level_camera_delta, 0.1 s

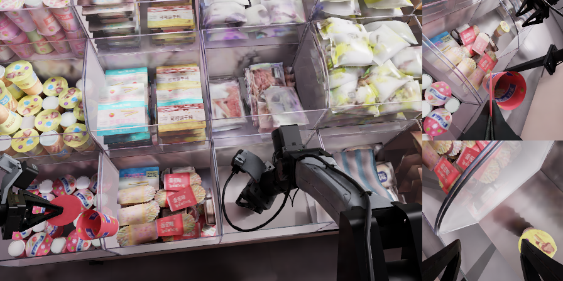R 98 733 208, -48 88 1, 52 28 81, 63. L -311 614 138, 76 62 17, 59 -57 -58, 1. Camera 945, 1 90 44, 100 -1 0

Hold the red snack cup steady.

R466471485505478521509 L541474501512513488499
